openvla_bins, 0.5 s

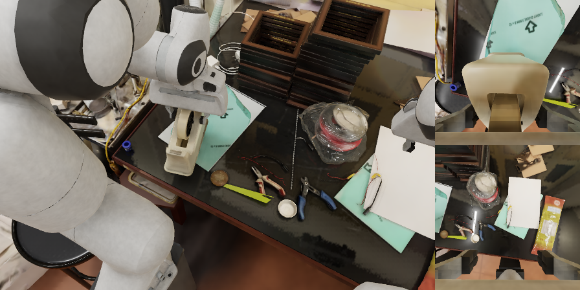R 414 17 598, -1 52 86, 93 32 -18, 78. L -79 -75 842, -8 73 68, 97 20 -10, 68. Camera 833, 0 -53 -85

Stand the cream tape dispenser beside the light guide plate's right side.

128 128 128 128 128 128 254 176 117 137 128 143 151 90
